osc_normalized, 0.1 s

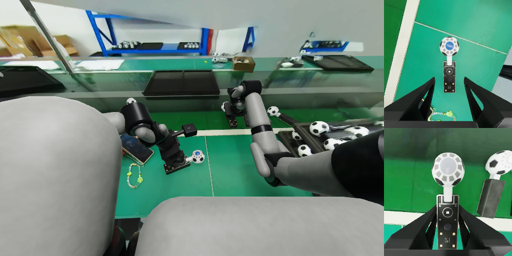R 622 -143 69, 45 4 -89, 11 -99 1, 39. L 359 113 96, 14 -35 -93, -93 -36 0, 62. Base. Camera 65 60 541, 70 0 -72, 0 -100 0

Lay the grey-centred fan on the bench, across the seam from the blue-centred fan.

[0.000, 0.005, 0.002, 0.004, 0.002, 0.002, 1.00, 0.000, 0.000, 0.000, 0.000, 0.000, 0.000, -0.42, 0.000, 0.000, 0.000]
